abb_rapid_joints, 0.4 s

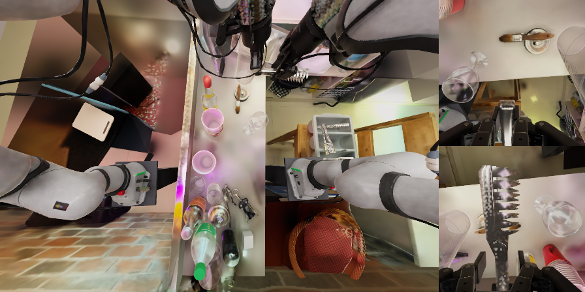R joints 19 -22 13 -136 15 122 124, 375 -194 512, 4 17 -99, -98 17 -1, 46. L joints -22 22 -37 -94 -5 128 -132, 385 -137 512, -8 -37 -92, 98 -17 -1, 20. Camera 58 22 905, 13 -3 -99, -2 -100 3
T_ROB_R: MoveAbsJ [19.0,-21.5,13.1,-136.4,14.6,122.3,124.3], vmax, fine, tool0;
T_ROB_R: g_MoveTo 46.2;
T_ROB_L: MoveAbsJ [-22.0,21.9,-36.6,-93.8,-5.0,127.5,-132.3], vmax, fine, tool0;
T_ROB_L: g_MoveTo 20.5;

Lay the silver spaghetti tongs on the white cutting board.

T_ROB_R: MoveAbsJ [14.6,-22.9,9.8,-128.6,13.0,112.6,124.1], vmax, fine, tool0;
T_ROB_R: g_MoveTo 46.1;
T_ROB_L: MoveAbsJ [-22.0,21.7,-36.3,-93.8,-5.1,127.3,-132.0], vmax, fine, tool0;
T_ROB_L: g_MoveTo 0.1;
